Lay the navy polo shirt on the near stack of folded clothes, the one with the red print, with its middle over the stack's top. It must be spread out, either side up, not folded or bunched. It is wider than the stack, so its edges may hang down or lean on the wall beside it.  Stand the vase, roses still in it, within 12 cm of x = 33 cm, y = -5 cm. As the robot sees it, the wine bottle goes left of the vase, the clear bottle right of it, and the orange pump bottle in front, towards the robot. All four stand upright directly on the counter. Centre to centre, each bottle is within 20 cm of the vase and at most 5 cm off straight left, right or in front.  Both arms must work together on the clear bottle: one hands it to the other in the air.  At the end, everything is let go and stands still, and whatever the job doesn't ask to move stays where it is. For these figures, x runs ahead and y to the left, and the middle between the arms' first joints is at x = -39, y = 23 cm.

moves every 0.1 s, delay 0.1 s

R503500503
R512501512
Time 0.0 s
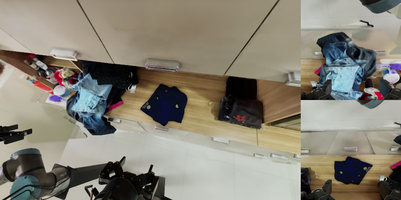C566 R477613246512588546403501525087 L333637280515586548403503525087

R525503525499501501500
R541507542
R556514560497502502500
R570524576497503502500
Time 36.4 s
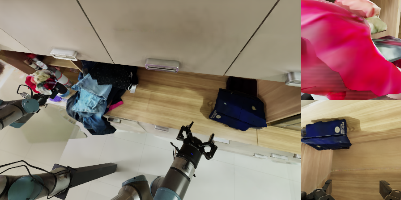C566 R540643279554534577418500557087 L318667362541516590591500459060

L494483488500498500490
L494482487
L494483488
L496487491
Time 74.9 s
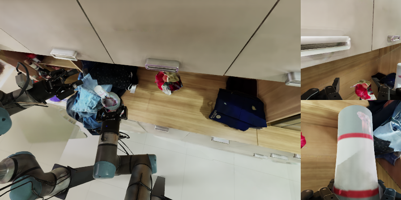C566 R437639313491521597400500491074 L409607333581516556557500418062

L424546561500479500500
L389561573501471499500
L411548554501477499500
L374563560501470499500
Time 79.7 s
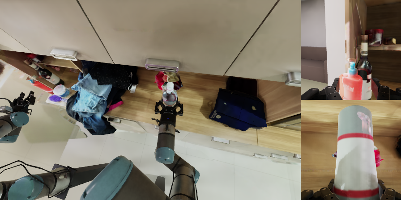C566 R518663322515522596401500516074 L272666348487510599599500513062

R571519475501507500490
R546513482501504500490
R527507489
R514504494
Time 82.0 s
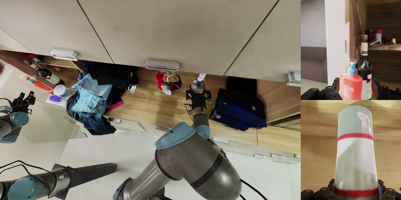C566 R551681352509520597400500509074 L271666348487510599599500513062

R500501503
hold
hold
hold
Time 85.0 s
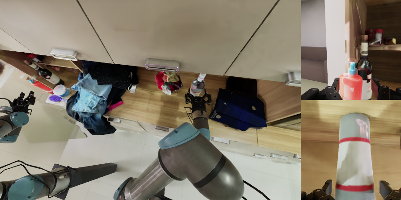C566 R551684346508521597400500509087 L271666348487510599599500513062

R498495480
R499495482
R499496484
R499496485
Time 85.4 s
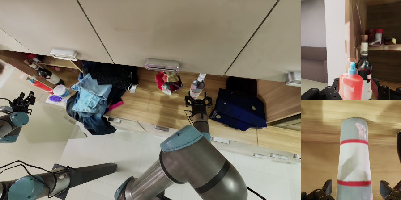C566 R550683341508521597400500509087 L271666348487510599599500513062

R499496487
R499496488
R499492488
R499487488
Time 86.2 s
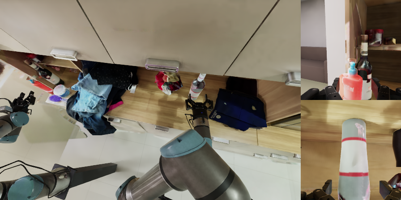C566 R550679336508521597400500509087 L271666348487510599599500513062

R500494497
R500496498
R500498499
hold
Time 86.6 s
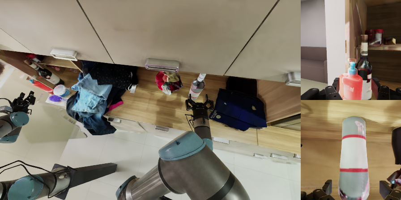C566 R550678335508521597400500509087 L271666348487510599599500513062

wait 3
L497500516
L492503553
L487506588
L487509598
L490508579
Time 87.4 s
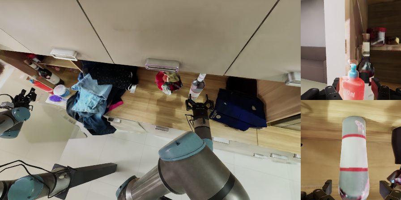C566 R550678335508521597400500509087 L269668364487511599599500513062

L494507553
L497504529
L498502515
L499500507
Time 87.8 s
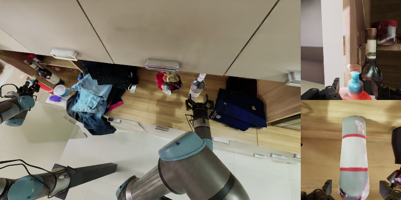C566 R550677335508521597400500509087 L268669373487511599599500513062

L500500504
L500499502
hold
hold
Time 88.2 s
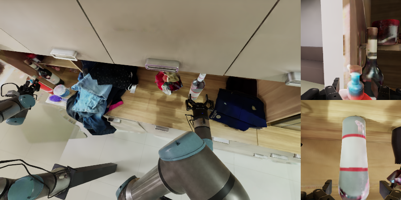C566 R550677335508521597400500509087 L268669374487511599599500513062

hold
hold
L500500499500500500460
L500500499500500500460
L500500499500500500460
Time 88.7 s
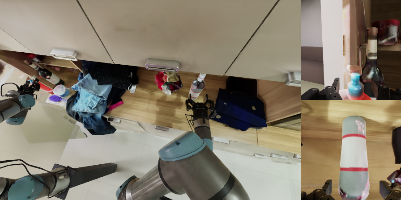C566 R550677335508521597400500509087 L268669374487511599599500513062

hold
L500500499500500500460
L500500500500500500471
L500500500500500500479
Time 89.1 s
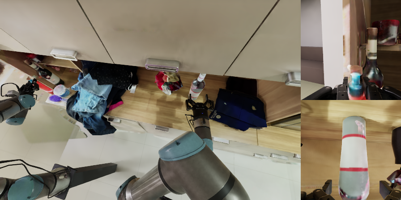C566 R550678335508521597400500509087 L268669374487511599599500513030

L500500500500500500479
L500500500500500500479
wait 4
L500494500
L500488499
L500485499
L500480499
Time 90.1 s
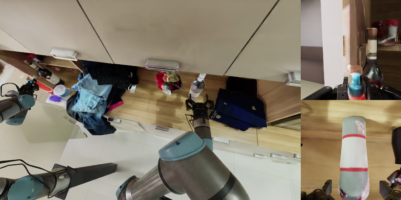C566 R550678335508521597400500509087 L268668374487511599599500513030

L500477499
L500475499
L500474498
L500473498
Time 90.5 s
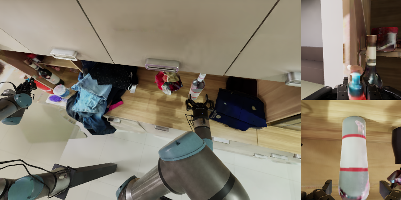C566 R550678335508521597400500509087 L268663373487511599599500513030

L500478498
L500479496
L499479494
L499478492
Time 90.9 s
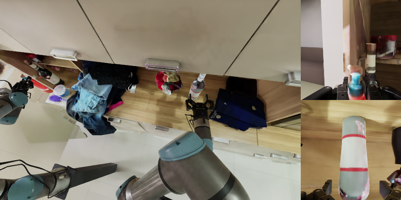C566 R550678335508521597400500509087 L268658372487511599599500513030

L498477490
L498476489
L499481492
L499481491
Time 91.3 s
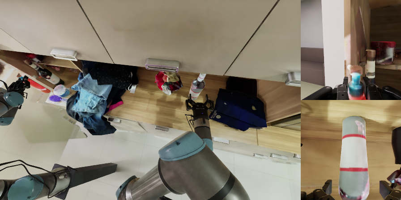C566 R550678335508521597400500509087 L268653369487511599599500513030

L499481491
L499482491
L499485493
L499489496
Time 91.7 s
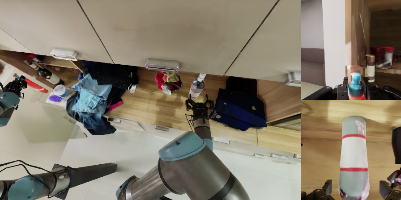C566 R550678335508521597400500509087 L268649367487511599599500513030

L499493498
L499495500
L499497500
L499497501
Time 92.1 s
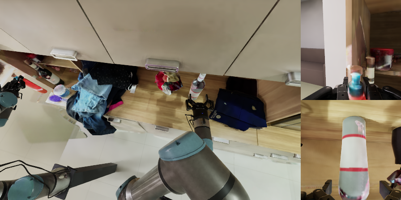C566 R550678335508521597400500509087 L267648367487511599599500513030

L499498501
hold
hold
hold
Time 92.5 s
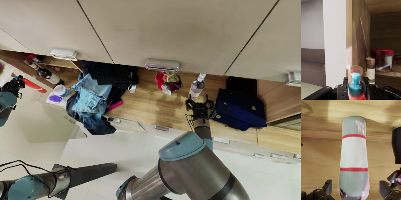C566 R550678335508521597400500509087 L267648367487511599599500513030

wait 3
L506498500
L522491501500502500490
L547480501499504500490
L575468498499506500490
L602457492499508499490
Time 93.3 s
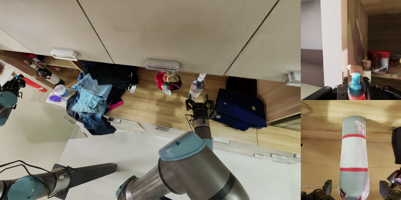C566 R550678335508521597400500509087 L277643368490511599600500510030

L622448482499510499490
L600458482499508499490
L606455470499509500490
L609454458499510500490
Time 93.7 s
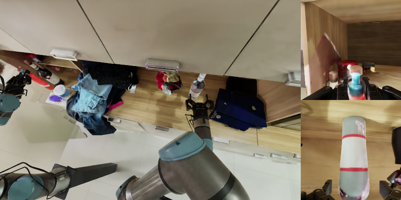C566 R550678335508521597400500509087 L303632364498511599600500503030

L586464463500508500490
L590461451500510500490
L587462441500510500490
L586461430500512500490
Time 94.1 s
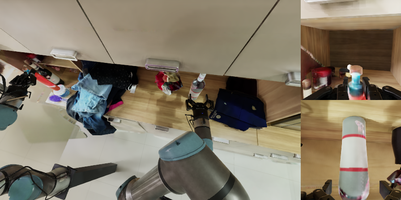C566 R550678335508521597400500509087 L323623355504511599600500496030

L579463424500512500490
L565468425500512500490
L550475433501510500490
L535482444501509500490
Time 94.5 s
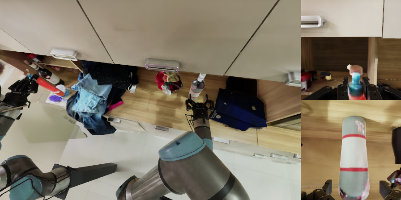C566 R550678335508521597400500509087 L342614338514511598599500486030

L522488459500506500490
L513493474500504500490
L506497485
L503499492
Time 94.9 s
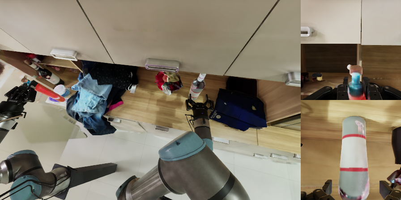C566 R550678335508521597400500509087 L348610329519510598598500481030

L501501496
L500502498
L500502499
hold
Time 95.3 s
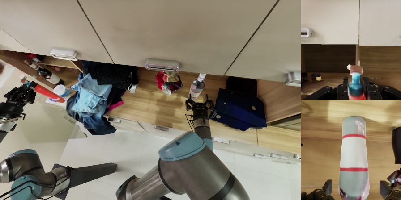C566 R550678335508521597400500509087 L348610328520510598598500480030

hold
hold
L505500502500501500490
L521499508500503500490
L546499516500507500490
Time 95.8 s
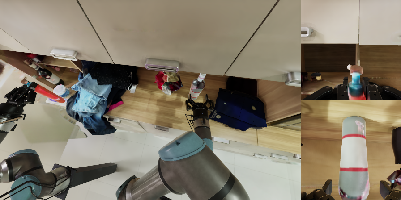C566 R550678335508521597400500509087 L349611328520511597598500480030

L577500524500512500490
L610503531500516500490
L641509535500520500490
L618509528500517500490
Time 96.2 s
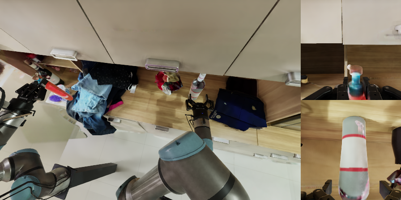C566 R550678335508521597400500509087 L368612334530511595595500470030

L638517526500519500490
L603514517500514500490
L629524515500518500490
L600519510501514500490
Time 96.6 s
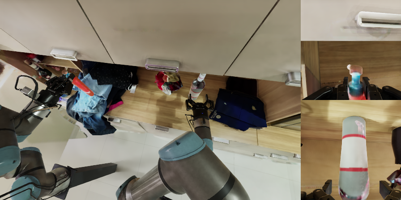C566 R550678335508521597400500509087 L401616341544512589589500455030

L631532507501518500490
L602526504501514500490
L632540498500518499490
L602532497500514499490
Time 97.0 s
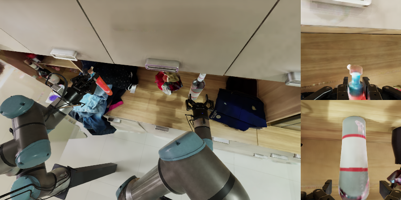C566 R550678335508521597400500509087 L425622342554511583584501445030

L629548489500518499490
L598538490500514500490
L622554481500518500490
L592542484501514500490
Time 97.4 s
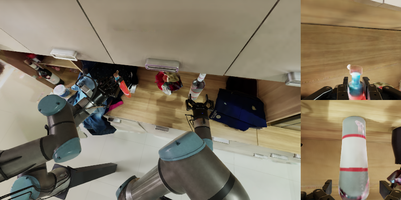C566 R550678335508521597400500509087 L452633340565511575576500435030

L611557475501517500490
L621569466501518499490
L598557471500515499490
L601564465500516499490
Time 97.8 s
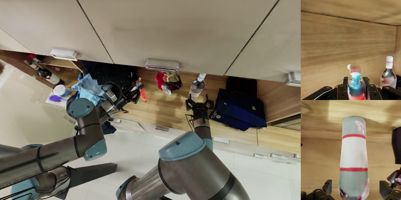C566 R550678335508521597400500509087 L479647334575511566566500425030

L592564463500515500490
L583561463500514500490
L566550468501511500490
L545534478501508500490
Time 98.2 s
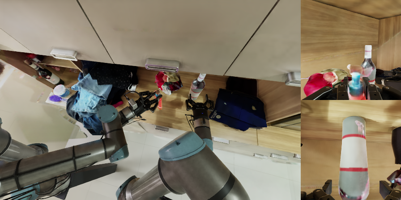C566 R550678335508521597400500509087 L501663325582511555556500417030

L527520487501505499490
L514510493
L508504497
L504501499
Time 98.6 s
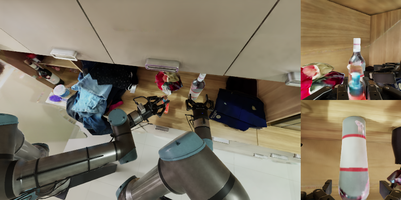C566 R550678335508521597400500509087 L505667323584511553553500415030

L503500500
L502499500
hold
hold
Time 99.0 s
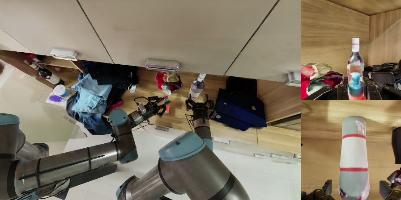C566 R550678335508521597400500509087 L506667323584510553553500415029

hold
L499503500
L499507500
L499508500
L499509500
L499507500499500501532
L499505500499500501532
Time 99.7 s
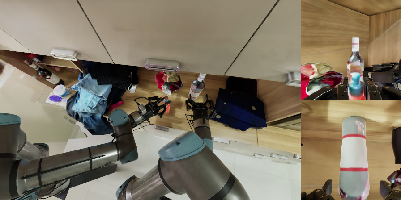C566 R550678335508521597400500509087 L506668323584510553553500415029

L499504500499500501532
L499503500500499501532
L499502500500499500528
L499502500500499500513
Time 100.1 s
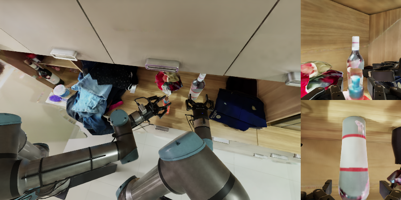C566 R550678335508521597400500509087 L506669323584511553553500415061

hold
hold
hold
hold
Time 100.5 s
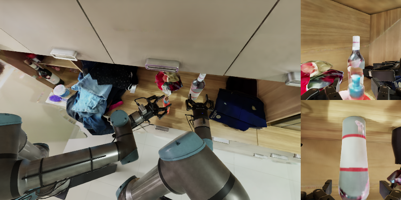C566 R550678335508521597400500509087 L506669323584511553554500416061

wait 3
L495499497
L490499494
L485499491
L485497491
L484495491500500500494
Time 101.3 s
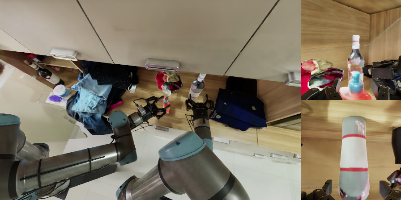C566 R550678335508521597400500509087 L503670321584511553553500415061

L484494491500500500494
L484492491500500500494
L485492491
L486492491
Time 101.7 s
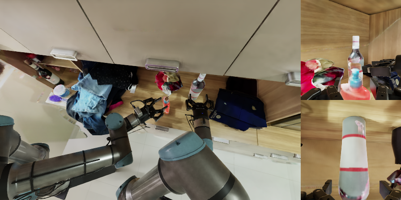C566 R550678335508521597400500509087 L499669319584511553553500415055

L487492492
L488493493
L489493494
L490493494
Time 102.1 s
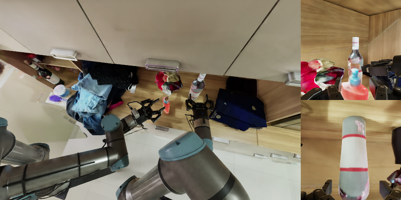C566 R550678335508521597400500509087 L497667317584511553553500415055

L492494495
L493489495500500499490
L493485496500500499490
L493480496500500500490
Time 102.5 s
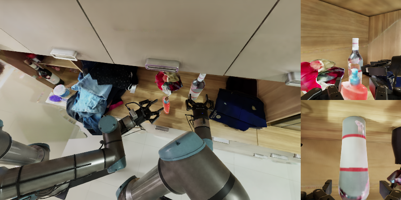C566 R550678335508521597400500509087 L495665316584511553553500415052

L493482496
L495486497
L497490498
L498494499
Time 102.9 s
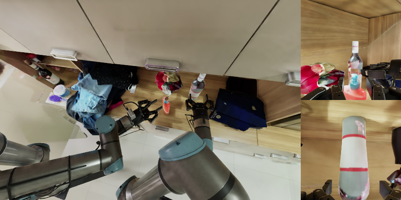C566 R550678335508521597400500509087 L494662315584511553553500415046

L499496500
L499497500
L500497500
L500498500
hold
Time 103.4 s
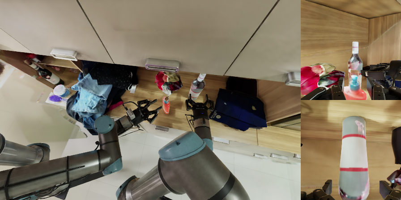C566 R550678335508521597400500509087 L493662315584511553553500415046

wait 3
L484496514500496499500
L439488550501486499500
L369478593502471499500
L376481587502472499500
L399485568501478500500
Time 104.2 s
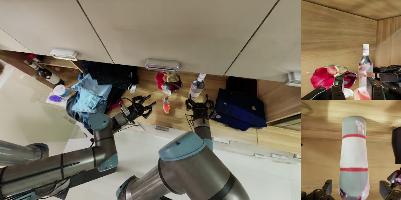C566 R550678335508521597400500509087 L476658328576510564564500424046

L348482580502468500500
L378486560501475500500
L400490547501479500500
L339486557501468500500
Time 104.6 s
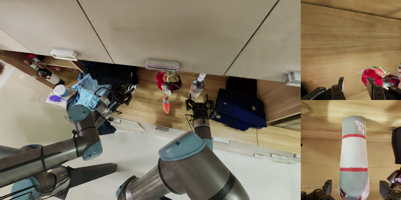C566 R550678335508521597400500509087 L444653346559509581581501441046

L369490543501474500500
L392492533501479500500
L337491532501468500500
L369494522501475500500
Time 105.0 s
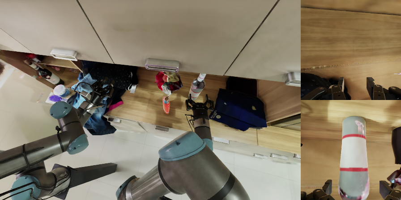C566 R550678335508521597400500509087 L417651354543508590590502457046

L394496516501479500500
L353496509501472499500
L385497504501478499500
L354498497501472499500
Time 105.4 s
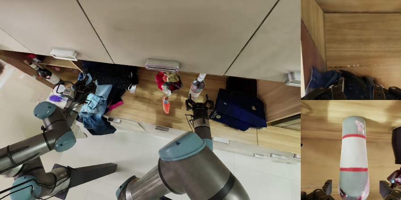C566 R550678335508521597400500509087 L381649358520507598598502480046

L388499495501478500500
L399500492501480500500
L432501493501487500500
L457501494500492500500
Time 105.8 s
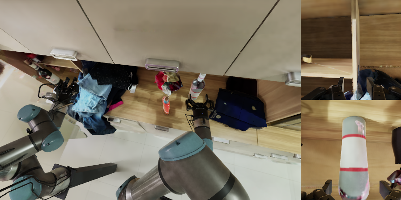C566 R550678335508521597400500509087 L357649357503506600600502497046

L476501496500495500500
L488501498
L494502499
L497502499
